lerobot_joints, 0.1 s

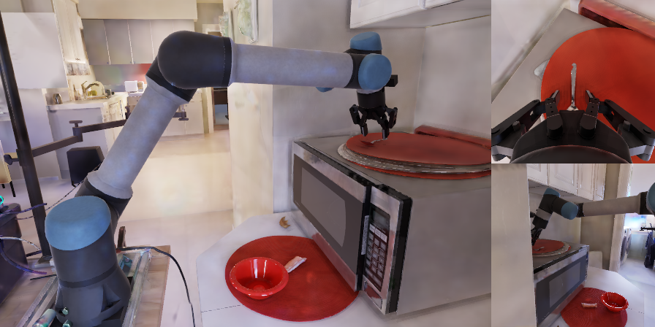R joints -174 -55 60 -117 -78 -27, 796 262 353, 34 24 -91, 57 -82 0, 54. Camera 258 -603 552, 14 94 -30, 99 -15 -2
{"j1.pos": -174.5, "j2.pos": -54.9, "j3.pos": 59.5, "j4.pos": -116.6, "j5.pos": -78.0, "j6.pos": -27.2, "grip.pos": 64}

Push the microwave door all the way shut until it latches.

{"j1.pos": -174.6, "j2.pos": -55.0, "j3.pos": 56.6, "j4.pos": -113.5, "j5.pos": -78.0, "j6.pos": -27.3, "grip.pos": 82}
